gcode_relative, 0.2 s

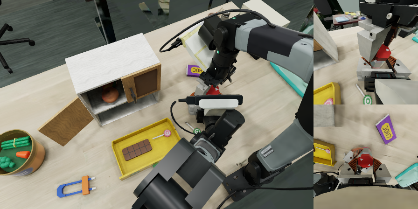R 295 -271 81, -1 0 -100, 31 -95 -1, 63. L 299 -272 29, 83 -45 -33, -48 -88 0, 63. Camera 66 58 659, 41 -21 -89, -46 -89 0

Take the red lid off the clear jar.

T1 G91 G1 X0.1 Y0.3 Z0.1 A0.0 B0.0 C0.0 S47.9
T2 G91 G1 X0.1 Y-0.4 Z-1.0 A0.2 B0.0 C0.0 S47.7
